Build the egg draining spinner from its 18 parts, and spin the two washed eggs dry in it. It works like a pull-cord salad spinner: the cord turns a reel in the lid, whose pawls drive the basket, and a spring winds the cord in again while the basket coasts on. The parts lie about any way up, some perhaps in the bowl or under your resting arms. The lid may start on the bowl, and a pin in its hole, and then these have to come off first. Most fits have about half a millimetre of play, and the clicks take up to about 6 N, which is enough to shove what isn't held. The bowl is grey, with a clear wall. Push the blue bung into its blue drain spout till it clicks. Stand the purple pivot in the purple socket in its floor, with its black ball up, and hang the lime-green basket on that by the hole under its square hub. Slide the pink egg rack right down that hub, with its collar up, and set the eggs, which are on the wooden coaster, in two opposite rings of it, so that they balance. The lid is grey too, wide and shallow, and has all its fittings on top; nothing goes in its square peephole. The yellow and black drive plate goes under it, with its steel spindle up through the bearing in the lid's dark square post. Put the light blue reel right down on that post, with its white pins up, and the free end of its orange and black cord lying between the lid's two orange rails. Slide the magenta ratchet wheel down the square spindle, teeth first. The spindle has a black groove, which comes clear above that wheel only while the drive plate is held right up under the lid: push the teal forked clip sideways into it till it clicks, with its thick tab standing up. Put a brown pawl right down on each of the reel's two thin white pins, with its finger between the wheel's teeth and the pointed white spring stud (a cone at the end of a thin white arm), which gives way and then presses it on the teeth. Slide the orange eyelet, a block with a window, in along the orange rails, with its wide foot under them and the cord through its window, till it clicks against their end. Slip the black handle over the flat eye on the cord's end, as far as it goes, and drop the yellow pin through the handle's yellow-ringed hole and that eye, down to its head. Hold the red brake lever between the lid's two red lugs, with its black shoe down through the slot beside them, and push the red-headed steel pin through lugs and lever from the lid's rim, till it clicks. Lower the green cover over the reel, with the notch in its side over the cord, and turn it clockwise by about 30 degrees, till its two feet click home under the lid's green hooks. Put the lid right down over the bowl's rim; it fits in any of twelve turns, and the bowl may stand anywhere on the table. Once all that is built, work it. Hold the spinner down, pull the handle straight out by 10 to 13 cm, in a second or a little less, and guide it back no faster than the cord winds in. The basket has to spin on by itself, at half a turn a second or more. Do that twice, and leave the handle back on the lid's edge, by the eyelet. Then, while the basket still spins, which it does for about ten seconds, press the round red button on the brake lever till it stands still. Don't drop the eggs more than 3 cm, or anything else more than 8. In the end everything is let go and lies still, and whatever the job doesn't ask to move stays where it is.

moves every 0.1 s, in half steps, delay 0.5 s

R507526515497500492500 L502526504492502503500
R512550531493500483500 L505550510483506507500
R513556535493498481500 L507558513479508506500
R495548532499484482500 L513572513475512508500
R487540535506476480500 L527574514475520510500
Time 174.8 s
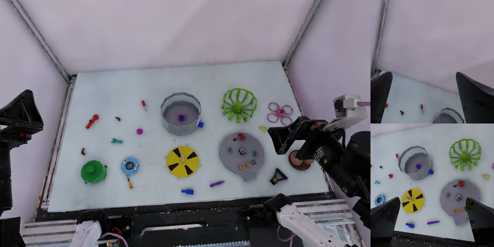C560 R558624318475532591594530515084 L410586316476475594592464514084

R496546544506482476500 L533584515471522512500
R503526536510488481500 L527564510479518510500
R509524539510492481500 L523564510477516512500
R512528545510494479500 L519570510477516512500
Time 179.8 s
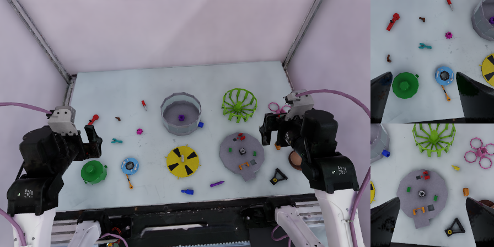C560 R565656337488552585599500514083 L418656329500551586600500500084

R481558507490442475489
R484558505490444477495
R482558503490442477500
R482558501490442477500
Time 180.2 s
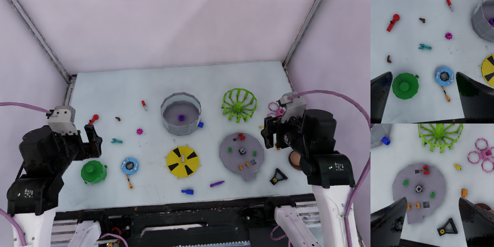C560 R565662338480556580595493529064 L418656329500551586600500500084

R484556499490442477500
R484556499490444477500
R486558497488444477500
R486560497488444479500
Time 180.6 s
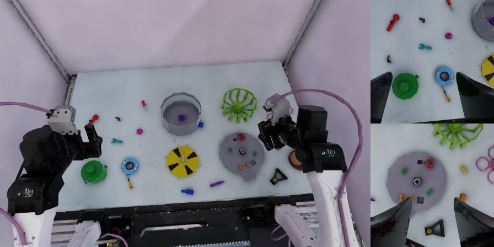C560 R562670340467565569583486553052 L419656329500551586600500499084

R482560495488442479500
R480560494488442479500
R481558492487442481500
R483558493487444481500
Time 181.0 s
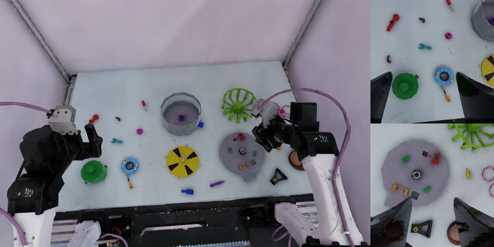C560 R561678341460573556566481573052 L419656329500551586600500499084

R485558491486444481500
R487556491486444479500
R489554491486444477500
R493552493488446477500
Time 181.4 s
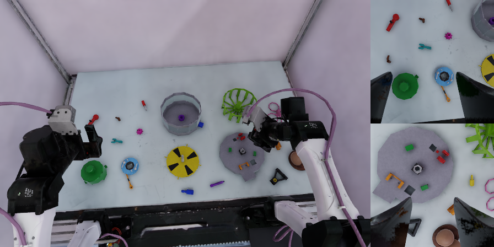C560 R560686342457581540544479588052 L419656329501551586600500499084

R494548498490446477500
R496544500490448477500
R500526500493462483500
R500520500493466483500
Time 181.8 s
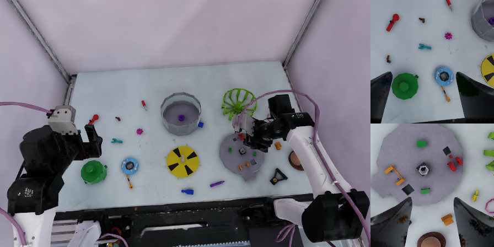C560 R557696343457587523518483597052 L419656329501551586600500499084

R502514500495468486500
R500516498493470487500
R500516496491474489500
R502514494491478489500
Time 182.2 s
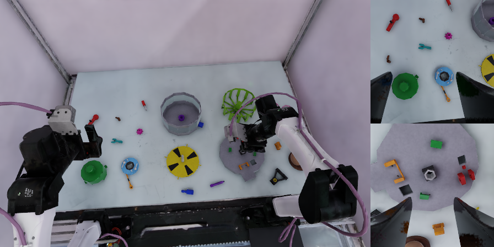C560 R555705342463593507492489599052 L419656329501551586600500499084

R500510494493478489500
R500510494493478489500
R500512494491478489500
R502508494493482491500
